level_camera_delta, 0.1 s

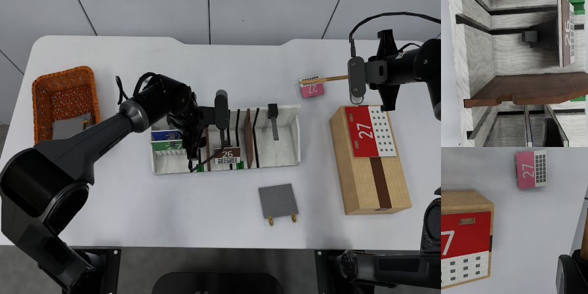R 334 591 409, -5 87 49, -12 -50 86, 16. L -42 710 311, 22 97 8, 5 7 -100, 44. Camera 877, 1 93 37, 100 -1 0

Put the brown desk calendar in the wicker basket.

R500500500500500500484 L539505497497500503501
